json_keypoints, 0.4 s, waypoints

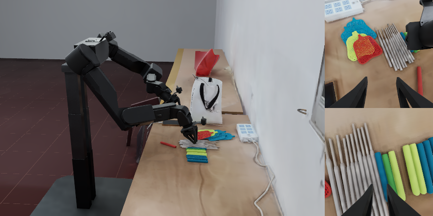R 568 -145 48, 42 -9 -90, -23 -97 0, 21. L 470 10 155, 66 -26 -70, -36 -93 1, 45. Camera 573 -1763 821, -10 93 -34, 99 11 0
{"right": {"points": [517.9, -133.2, 156.2, 573.0, -124.4, 47.9, 563.6, -164.7, 47.8]}, "left": {"points": [390.5, 41.4, 239.8, 457.8, -20.4, 155.4, 481.4, 40.3, 155.0]}}

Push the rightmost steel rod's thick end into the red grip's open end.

{"right": {"points": [580.2, -145.2, 152.1, 634.1, -132.2, 44.1, 630.7, -169.0, 44.3]}, "left": {"points": [374.6, -1.2, 200.6, 437.7, -66.1, 115.3, 464.6, -6.5, 114.9]}}
